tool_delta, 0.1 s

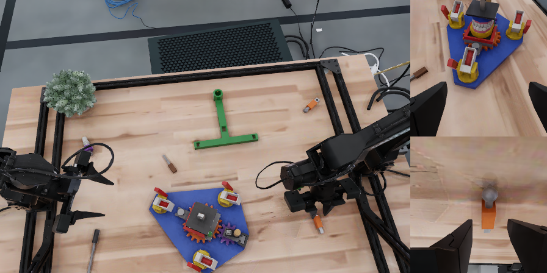R 290 845 155, 11 87 -48, 98 -1 21, 31. L -248 719 167, 80 60 -11, -13 -1 -99, 69. Camera 884, -1 91 41, 100 2 0

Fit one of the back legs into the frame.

R500499506500499500501 L500500500500500500499
